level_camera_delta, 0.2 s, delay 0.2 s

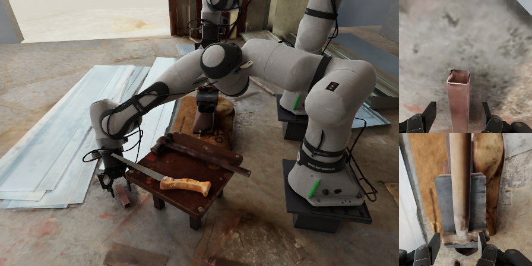R 40 509 1211, -4 97 -24, 99 0 -15, 54. L -307 802 687, 16 89 -42, 84 10 53, 63. Camera 829, -1 60 80, 100 1 0

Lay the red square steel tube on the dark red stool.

R500500500500500500501 L500507499500499500455
